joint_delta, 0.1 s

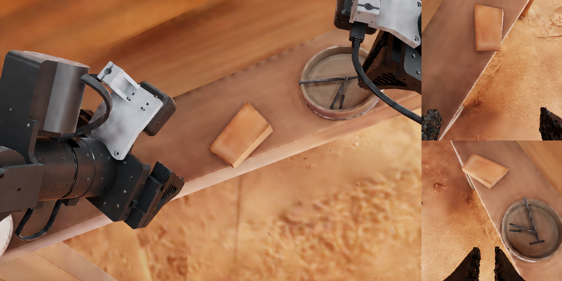R joints 33 109 77 -21 -21 -25, 374 -122 113, 28 60 -75, 91 -42 0, 14. L joints -38 108 79 -31 8 14, 355 135 104, 31 -41 -86, -81 -58 -1, 80. Camera 1 5 710, 51 8 -86, -22 -95 -22

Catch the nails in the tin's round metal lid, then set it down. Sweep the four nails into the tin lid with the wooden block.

done
